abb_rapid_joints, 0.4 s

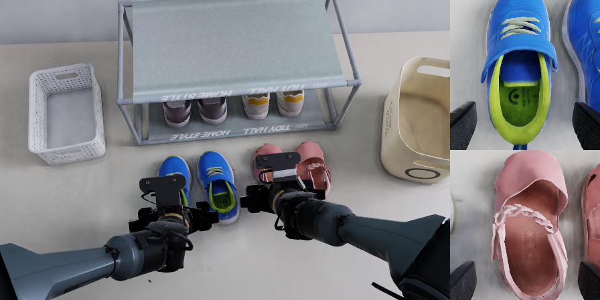R joints 49 105 -44 -58 20 94, 292 -96 51, 48 5 -87, 10 -99 0, 81. L joints -60 94 -41 50 36 -104, 243 107 66, 50 6 -87, 11 -99 0, 82. Camera 9 8 855, 43 0 -90, 0 -100 0
T_ROB_R: MoveAbsJ [49.4,104.9,-43.9,-57.6,19.8,94.2], vmax, fine, tool0;
T_ROB_R: g_MoveTo 81.1;
T_ROB_L: MoveAbsJ [-60.0,93.6,-40.6,50.0,35.6,-104.5], vmax, fine, tool0;
T_ROB_L: g_MoveTo 82.2;

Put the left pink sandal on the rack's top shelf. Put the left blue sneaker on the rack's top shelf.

T_ROB_R: MoveAbsJ [48.4,109.0,-44.7,-66.5,17.7,102.0], vmax, fine, tool0;
T_ROB_R: g_MoveTo 82.2;
T_ROB_L: MoveAbsJ [-58.3,97.9,-39.3,56.4,32.1,-110.7], vmax, fine, tool0;
T_ROB_L: g_MoveTo 83.4;
